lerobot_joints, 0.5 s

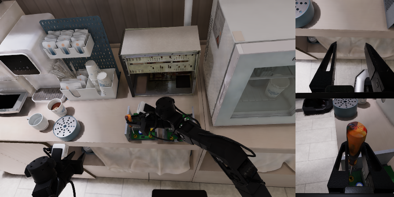R joints 46 134 -105 -11 33 -9, 357 167 176, 16 96 -25, 98 -17 -3, 20. L joints 23 57 -37 17 -21 14, 224 358 168, 82 -2 -58, -3 -100 0, 38. Camera 0 6 845, 56 12 -82, 4 -99 -12
{"right_j1.pos": 46.0, "right_j2.pos": 134.3, "right_j3.pos": -105.3, "right_j4.pos": -11.0, "right_j5.pos": 32.9, "right_j6.pos": -8.8, "right_grip.pos": 20, "left_j1.pos": 23.5, "left_j2.pos": 56.9, "left_j3.pos": -36.7, "left_j4.pos": 16.5, "left_j5.pos": -21.1, "left_j6.pos": 13.6, "left_grip.pos": 37}

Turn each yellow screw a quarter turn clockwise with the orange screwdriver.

{"right_j1.pos": 41.6, "right_j2.pos": 148.7, "right_j3.pos": -137.5, "right_j4.pos": 14.0, "right_j5.pos": 52.9, "right_j6.pos": -19.3, "right_grip.pos": 0, "left_j1.pos": 23.5, "left_j2.pos": 56.9, "left_j3.pos": -36.7, "left_j4.pos": 16.5, "left_j5.pos": -21.1, "left_j6.pos": 13.6, "left_grip.pos": 38}
